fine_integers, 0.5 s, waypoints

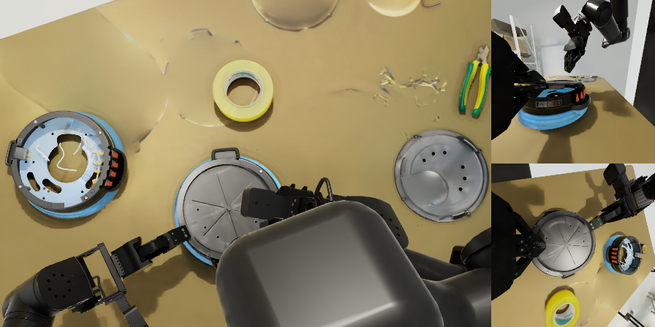R 202 -25 125, 21 41 -89, 90 -44 1, 0. L 216 147 103, 15 -96 -24, -3 23 -97, 6. Camera 151 38 1180, 14 -5 -99, -33 -94 0
20230,-2546,12549,-24074,-14976,-5999,0,21601,14671,10343,-1797,23923,-18781,606

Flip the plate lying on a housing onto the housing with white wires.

21356,-14577,13549,-20254,-20455,-4275,1500,21601,14671,16343,-1797,23910,-18755,0
